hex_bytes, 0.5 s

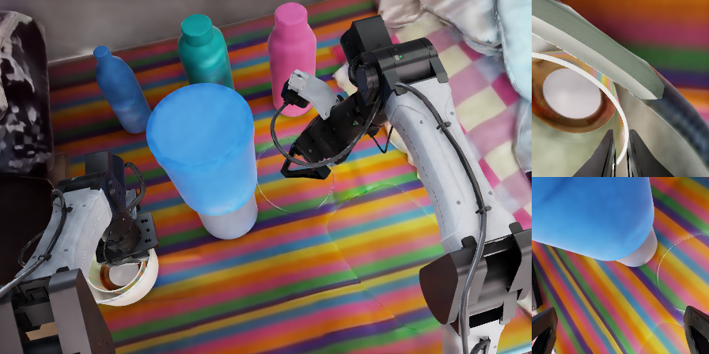R 10 628 380, -65 76 -1, 42 37 83, 93. L -292 815 285, -2 100 -3, 95 3 30, 12. Camera 880, -6 88 47, 100 7 0

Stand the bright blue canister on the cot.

8008008008008008000E47F37F04FB80B7EF7F6E45
